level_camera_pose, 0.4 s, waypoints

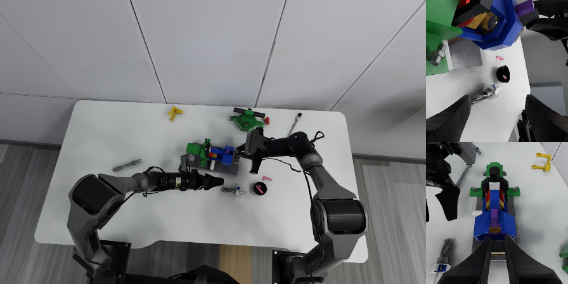R 91 822 301, -72 68 15, 20 -1 98, 16. L 4 872 209, 91 40 9, 41 -87 -27, 70. Camera 958, -1 92 38, 100 1 0
R523706325428568515520499598016 L501718302591540509541413473070

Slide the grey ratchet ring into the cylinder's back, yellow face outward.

R522706325429569514519500598000
